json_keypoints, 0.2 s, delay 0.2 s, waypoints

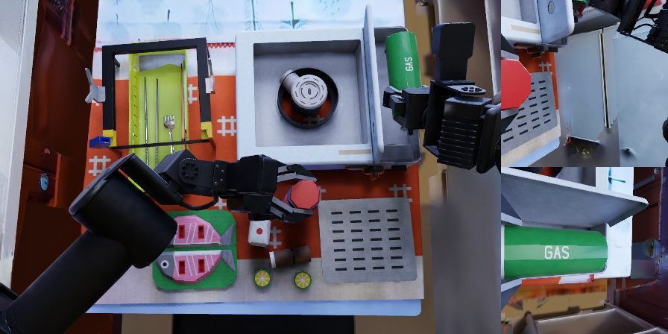R 494 -246 133, 53 2 -85, 4 -100 0, 52. L 310 -59 173, -8 -86 -50, -99 10 -3, 46. Camera 230 11 843, 19 2 -98, 1 -100 -2
{"right": {"points": [430.1, -248.1, 234.9, 492.7, -209.5, 133.5, 495.5, -281.5, 133.4]}, "left": {"points": [319.4, 44.5, 233.1, 277.6, -55.7, 172.3, 343.1, -62.5, 174.2]}}

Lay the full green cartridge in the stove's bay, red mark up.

{"right": {"points": [432.3, -246.6, 224.6, 495.7, -228.0, 123.1, 496.9, -260.0, 123.1]}, "left": {"points": [319.4, 44.3, 233.4, 266.3, -54.7, 172.3, 354.2, -63.9, 174.7]}}
